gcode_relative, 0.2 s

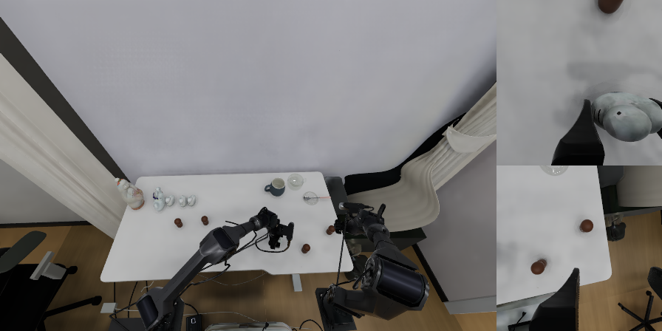R 250 -430 232, 24 -14 -96, -17 -98 10, 80. L 280 -162 48, -13 -30 -94, -95 31 3, 63. Camera -54 11 1057, 63 -3 -78, -5 -100 1

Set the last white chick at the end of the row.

T1 G91 G1 X0.0 Y0.0 Z0.0 A0.0 B0.0 C0.0 S79.8
T2 G91 G1 X0.4 Y0.5 Z-0.1 A0.0 B0.0 C0.0 S21.9
